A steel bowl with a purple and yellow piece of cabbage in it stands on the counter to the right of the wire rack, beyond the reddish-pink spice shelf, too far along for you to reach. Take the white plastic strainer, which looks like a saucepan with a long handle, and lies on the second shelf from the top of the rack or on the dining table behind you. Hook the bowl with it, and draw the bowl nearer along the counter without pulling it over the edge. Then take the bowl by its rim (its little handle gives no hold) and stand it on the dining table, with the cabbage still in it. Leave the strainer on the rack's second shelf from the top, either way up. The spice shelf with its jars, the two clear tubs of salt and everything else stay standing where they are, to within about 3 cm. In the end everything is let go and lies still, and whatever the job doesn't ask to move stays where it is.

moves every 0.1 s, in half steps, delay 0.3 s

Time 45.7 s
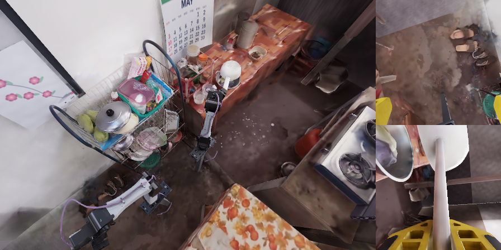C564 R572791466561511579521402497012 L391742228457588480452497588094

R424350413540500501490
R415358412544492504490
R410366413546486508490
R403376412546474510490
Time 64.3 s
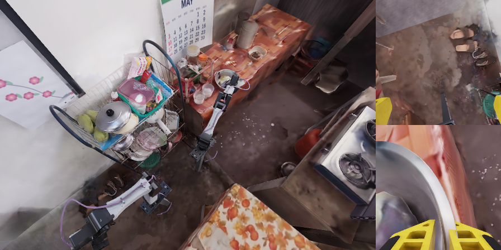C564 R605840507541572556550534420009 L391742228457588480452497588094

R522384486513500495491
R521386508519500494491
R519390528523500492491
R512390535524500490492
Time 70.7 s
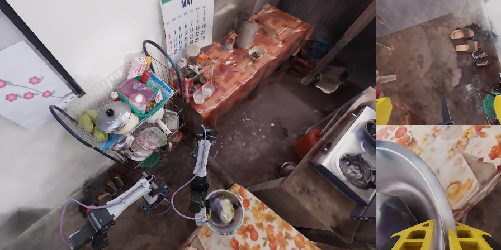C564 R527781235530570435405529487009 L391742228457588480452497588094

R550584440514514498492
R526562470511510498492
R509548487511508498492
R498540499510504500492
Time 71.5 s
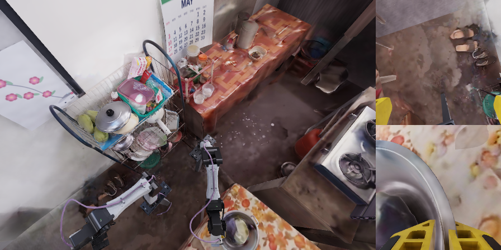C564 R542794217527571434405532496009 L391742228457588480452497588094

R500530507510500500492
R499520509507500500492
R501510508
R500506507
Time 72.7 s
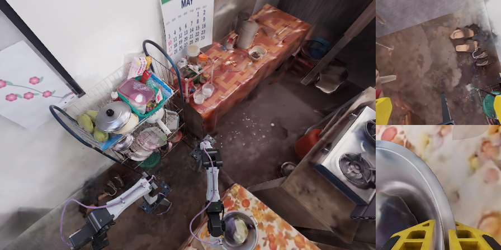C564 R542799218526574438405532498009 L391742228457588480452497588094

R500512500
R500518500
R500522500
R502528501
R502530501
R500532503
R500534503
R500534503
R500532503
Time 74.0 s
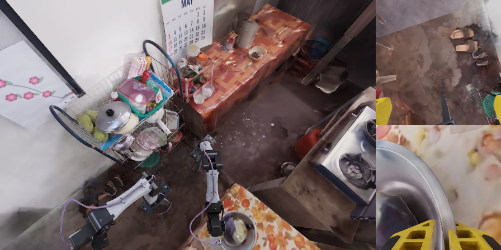C564 R542804217526574438405532498009 L391742228457588480452497588094

R500532503
R500532503
R499536504
R500540507
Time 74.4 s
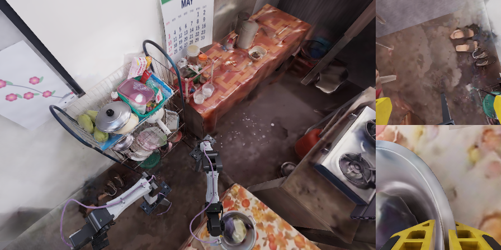C564 R542806217526574438405532498009 L391742228457588480452497588094

R499546512
R500550514
R499556516507500500492
R499560519509500501492
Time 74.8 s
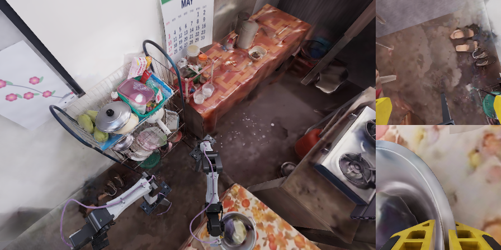C564 R542807216527571435405532497009 L391742228457588480452497588094

R497566522512500501492
R497572525513500502492
R498572528515500503492
R498572530515500503492
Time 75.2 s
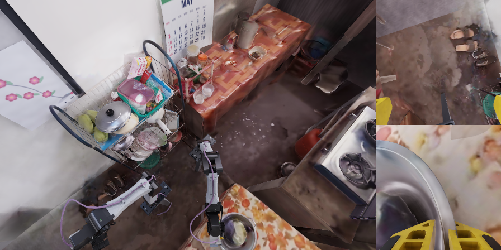C564 R543807214527569433406533496009 L391742228457588480452497588094

R496572534518500503492
R494572533518500503492
R500500500500500500492
hold
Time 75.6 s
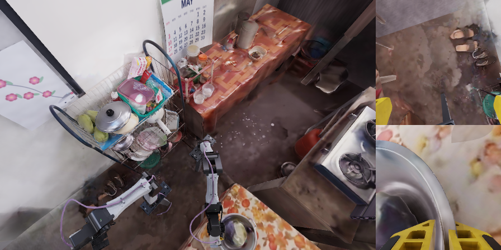C564 R543807213527568432406533495009 L391742228457588480452497588094

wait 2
R499502502500500500529
R499502502500500500529
R496504502500500503521
R493512507505500506500
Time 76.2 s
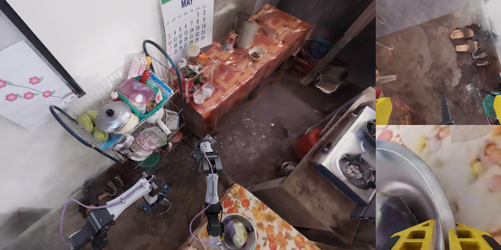C564 R543806213528567431406534495016 L391742228457588480452497588094

R493516510507500507500
R493516510507500507500
R483492520505500506500
R473464528505502506500
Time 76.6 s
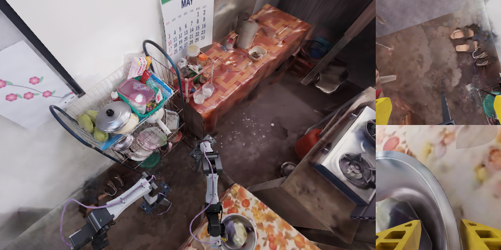C564 R544805212530565430407536494036 L391742228457588480452497588094

R463424542
R452386554
R446370563
R451376570
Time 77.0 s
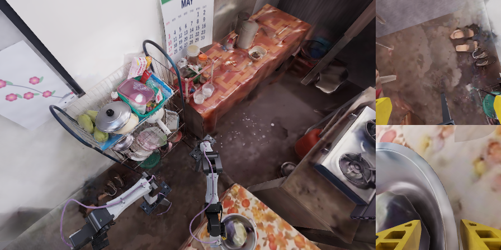C564 R542803215529568433406535495036 L391742228457588480452497588094

R463410570507496500500
R472436564510494500500
R486466544510494500500
R498482528506494499500
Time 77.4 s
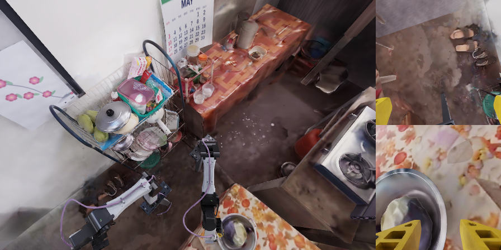C564 R533780222526565428406533496036 L391742228457588480452497588094

R505490518504496498500
R505490513
R503488510
R504486508
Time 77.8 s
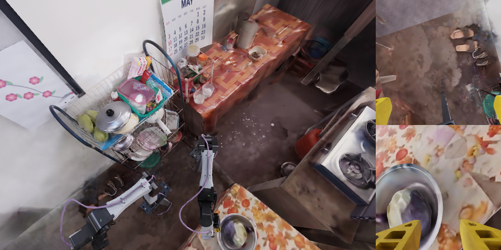C564 R531777226527568432406533496036 L391742228457588480452497588094

R503484507
R501486506
R500492503
hold
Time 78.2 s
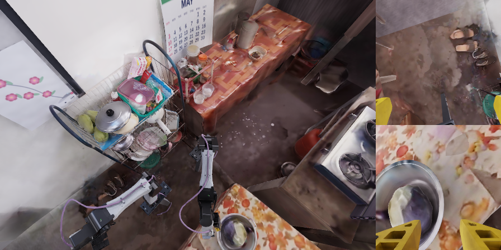C564 R531777227528568432406534496036 L391742228457588480452497588094

R498506499
R498506499
R498506499
R498506499
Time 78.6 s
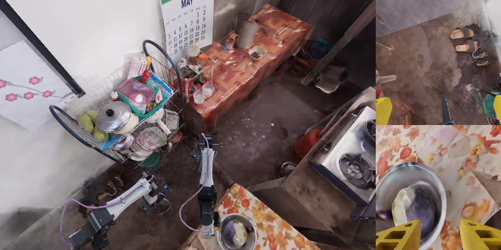C564 R531775227528567432406534495036 L391742228457588480452497588094

R498506499
R498506499
R500506500
R500506500
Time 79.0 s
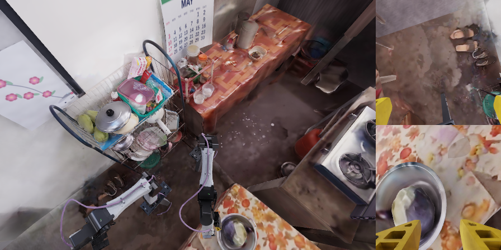C564 R531775227528567431406534495036 L391742228457588480452497588094

R500506500
R500506500
R500506500
R500504500
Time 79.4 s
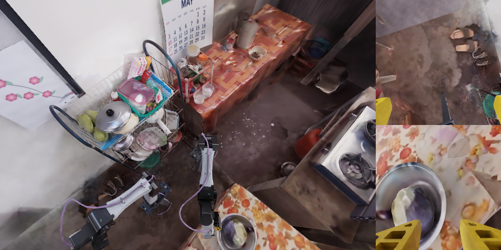C564 R531775227528567431406534495036 L391742228457588480452497588094

R500506500
R500506500
R500504500
R500504500
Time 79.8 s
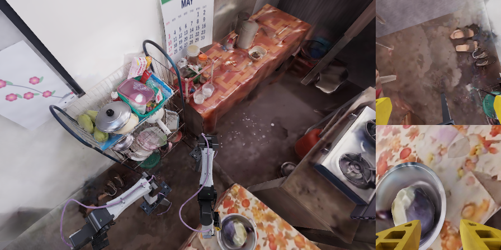C564 R531775227528567431406534495036 L391742228457588480452497588094

R500504500
R500504500
R500504500
R500504500
R500504500
R500504500
R500504500
R500504500
done
